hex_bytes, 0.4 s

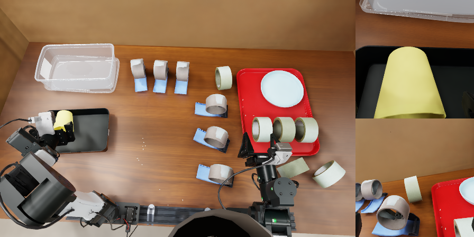R 258 698 233, -4 2 100, 97 22 4, 93. L -461 822 318, -12 58 81, 99 1 14, 92. Camera 908, 0 92 39, 100 0 0

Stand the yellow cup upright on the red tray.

80080080080080080000072F80A9257FF808816001
